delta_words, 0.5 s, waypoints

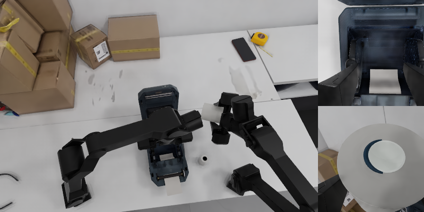R 210 682 339, -28 69 66, -15 65 -74, 64. L 10 707 239, -7 98 19, 98 3 18, 49. Camera 851, 0 88 48, 100 1 0

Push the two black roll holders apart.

R left 8 up 2 near 9 tipnear 2 ccw 2 tipleft 1 close 15 L left 24 up 17 near 7 tipaway 0 open 1
